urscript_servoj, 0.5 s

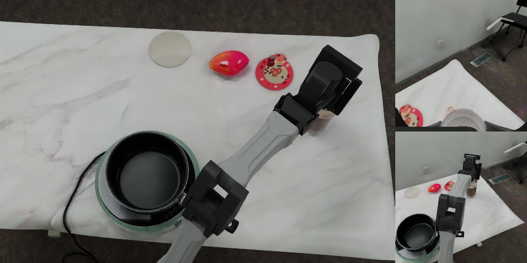R joints -60 121 109 -14 0 0, 303 -527 204, 45 -77 -44, -86 -50 0, 60. Camera -141 -40 1257, 38 -12 -92, -31 -95 0
servoj([-1.0486, 2.1167, 1.8988, -0.2425, -0.0025, -0.0057])
rq_move(50)

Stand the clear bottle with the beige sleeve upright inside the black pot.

servoj([-1.0485, 2.1122, 2.0478, -0.3556, -0.0030, -0.0041])
rq_move(188)
